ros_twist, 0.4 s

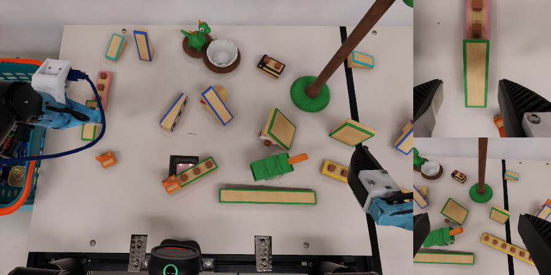R 202 -280 316, 76 3 -65, 5 -100 1, 94. L 338 267 73, 25 -2 -97, -8 -100 0, 58. Camera 117 -22 690, 28 1 -96, 1 -100 0

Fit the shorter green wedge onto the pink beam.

right_twist: {linear: {x: 0.000, y: 0.000, z: 0.000}, angular: {x: 0.00, y: 0.00, z: 0.00}}
right_gripper: {position: 0.094}
left_twist: {linear: {x: 0.008, y: -0.002, z: -0.019}, angular: {x: 0.00, y: 0.00, z: 0.00}}
left_gripper: {position: 0.057}
